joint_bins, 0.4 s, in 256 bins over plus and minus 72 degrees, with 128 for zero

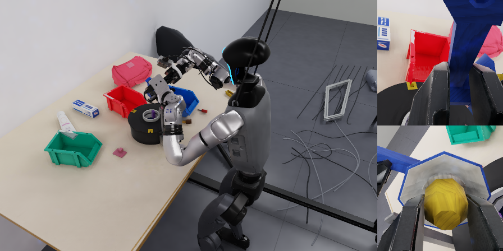R joints -78 -32 0 32 56 84 37, 367 -9 213, 26 92 -28, 61 -38 -69, 27. L joints -51 31 -8 -32 -90 45 60, 355 53 240, 94 -33 -13, -28 -92 29, 14. Camera -285 827 881, 40 -66 -64, -85 -52 0

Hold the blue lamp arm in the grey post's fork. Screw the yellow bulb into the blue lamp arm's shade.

125 124 140 129 122 117 141 0 128 128 128 128 128 128 128 0
